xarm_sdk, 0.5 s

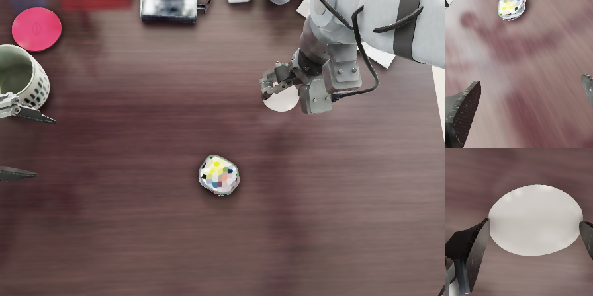R 459 -198 50, 0 13 -99, -20 97 13, 69. L 331 174 173, 1 -71 -71, -87 34 -35, 75. Camera 156 -20 872, 24 -8 -97, -2 -100 8
right.set_servo_cartesian([458.7, -198.1, 49.5, 172.6, 1.5, -168.8])
right.set_gripper_position(583)
left.set_servo_cartesian([331.4, 173.9, 172.9, -153.3, -37.9, -128.7])
left.set_gripper_position(638)

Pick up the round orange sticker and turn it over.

right.set_servo_cartesian([440.1, -169.4, 106.7, 152.3, 6.0, -169.2])
right.set_gripper_position(499)
left.set_servo_cartesian([331.5, 173.9, 172.8, -153.4, -37.8, -128.7])
left.set_gripper_position(631)
